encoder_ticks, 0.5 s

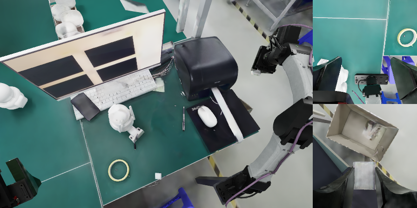R joints -35 122 113 -49 4 6, 412 -612 140, 39 -36 -85, -67 -74 0, 33. L joints 11 86 108 -85 5 9, 282 354 303, 46 0 -89, 0 -100 0, 87. Camera 172 9 806, 36 -16 -92, -39 -92 1
1645,3439,3332,1494,2090,2113,33,2170,3024,3273,1081,2105,2152,87

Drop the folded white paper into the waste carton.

1600,3496,3344,1525,2042,2037,23,2170,3024,3273,1081,2105,2152,87
